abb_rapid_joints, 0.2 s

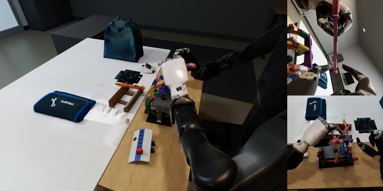R joints -28 -32 50 0 -28 -16 -58, 414 -62 220, 47 88 8, 25 -23 94, 23, tips 9 93 176, 9 137 188, -6 89 119, -24 94 123, -44 99 121. L joints -54 46 -76 -13 20 1 52, 401 12 244, 27 -91 -30, 25 -24 94, 8, tips -13 107 174, -12 141 176, 3 103 116, 23 104 115, 41 111 118. Camera 312 608 570, 28 -72 -63, -93 -36 0
T_ROB_R: MoveAbsJ [-28.2,-32.3,49.7,-0.4,-27.6,-15.9,-57.9], vmax, fine, tool0;
T_ROB_R: g_MoveTo 23.5;
T_ROB_R: Set_thumb [9.2,92.6,175.8];
T_ROB_R: Set_index [9.2,136.9,188.4];
T_ROB_R: Set_middle [-5.8,89.1,118.7];
T_ROB_R: Set_ring [-24.1,94.1,123.4];
T_ROB_R: Set_little [-43.8,98.6,121.4];
T_ROB_L: MoveAbsJ [-54.1,46.4,-76.4,-12.7,20.4,1.1,51.8], vmax, fine, tool0;
T_ROB_L: g_MoveTo 7.9;
T_ROB_L: Set_thumb [-13.1,107.0,174.3];
T_ROB_L: Set_index [-12.1,141.4,176.3];
T_ROB_L: Set_middle [3.4,103.4,116.2];
T_ROB_L: Set_ring [22.6,103.8,115.3];
T_ROB_L: Set_little [40.6,111.5,117.8];

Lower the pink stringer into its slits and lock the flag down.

T_ROB_R: g_MoveTo 28.2;
T_ROB_R: Set_thumb [9.2,93.3,175.6];
T_ROB_R: Set_ring [-24.1,94.1,123.3];
T_ROB_L: MoveAbsJ [-53.9,46.3,-76.4,-12.7,20.7,1.0,51.7], vmax, fine, tool0;
T_ROB_L: g_MoveTo 0.0;
T_ROB_L: Set_thumb [-13.2,106.7,174.4];
T_ROB_L: Set_index [-12.1,141.5,176.3];
